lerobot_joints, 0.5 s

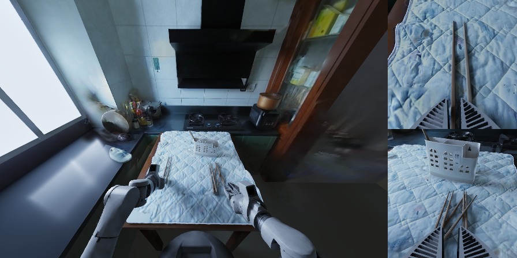R joints -106 -8 -3 -152 -1 -39 6, 378 -160 123, 81 19 -56, 22 -97 0, 20. L joints 70 9 0 -131 -22 69 17, 482 232 22, 64 0 -76, 0 -100 0, 15. Base. Camera 53 23 699, 84 0 -55, 0 -100 0
{"right_j1.pos": -106.2, "right_j2.pos": -8.4, "right_j3.pos": -2.6, "right_j4.pos": -151.6, "right_j5.pos": -0.8, "right_j6.pos": -38.6, "right_j7.pos": 5.5, "right_grip.pos": 17, "left_j1.pos": 70.5, "left_j2.pos": 9.0, "left_j3.pos": 0.1, "left_j4.pos": -130.7, "left_j5.pos": -22.3, "left_j6.pos": 68.8, "left_j7.pos": 16.7, "left_grip.pos": 12, "forward.pos": 0.0, "left.pos": 0.0, "turn_left.pos": 0.0}

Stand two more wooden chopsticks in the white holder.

{"right_j1.pos": -106.2, "right_j2.pos": -8.4, "right_j3.pos": -2.6, "right_j4.pos": -151.6, "right_j5.pos": -0.8, "right_j6.pos": -38.6, "right_j7.pos": 5.5, "right_grip.pos": 16, "left_j1.pos": 85.4, "left_j2.pos": 10.7, "left_j3.pos": -2.5, "left_j4.pos": -148.8, "left_j5.pos": -24.5, "left_j6.pos": 63.7, "left_j7.pos": 18.3, "left_grip.pos": 51, "forward.pos": 0.2, "left.pos": 0.0, "turn_left.pos": 0.1}
